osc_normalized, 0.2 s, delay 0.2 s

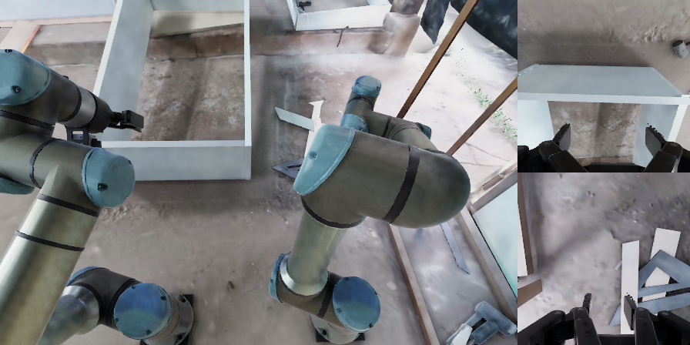R 518 -340 111, -1 0 -100, 8 100 0, 42. L 377 306 428, 50 0 -86, 0 100 0, 88. Camera -105 -18 936, 56 -2 -83, -3 -100 0

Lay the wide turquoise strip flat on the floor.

[0.188, 0.096, 0.028, 0.000, 0.000, 0.000, 0.05, 0.000, 0.000, 0.000, 0.000, 0.000, 0.000, -1.00]
